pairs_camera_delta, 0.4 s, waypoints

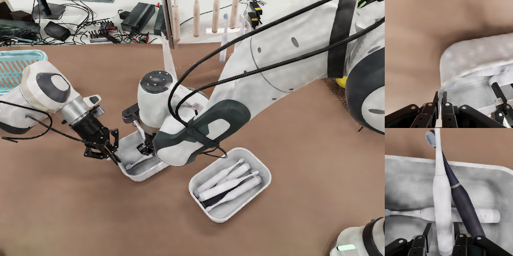R -118 72 834, -12 49 86, 74 -53 40, 33. L -245 103 800, 53 77 35, 80 -60 11, 7. Camera 769, 0 -59 -80

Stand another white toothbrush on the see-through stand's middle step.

R: position x=-12 y=+1 z=+17 rotation rx=+1.2 ry=-1.0 rz=-0.3 grip=+1 | L: grip=-7
